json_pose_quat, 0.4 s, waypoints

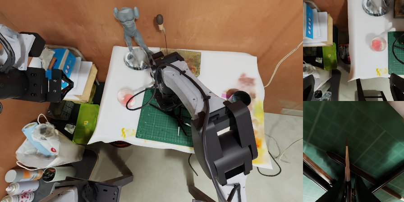R 349 -19 17, -14 -9 -99, 55 -84 0, 13. L 279 280 301, 48 0 -88, 0 -100 0, 98. Camera 133 -20 638, 35 12 -93, 15 -99 -8
{"right": {"position": [0.349, -0.019, 0.017], "rotation": [0.023, 0.955, 0.283, -0.079], "gripper": 0.013}, "left": {"position": [0.279, 0.280, 0.301], "rotation": [0.002, -0.969, -0.001, -0.247], "gripper": 0.098}}

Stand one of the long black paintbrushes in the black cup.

{"right": {"position": [0.349, -0.019, 0.020], "rotation": [0.023, 0.957, 0.282, -0.071], "gripper": 0.000}}
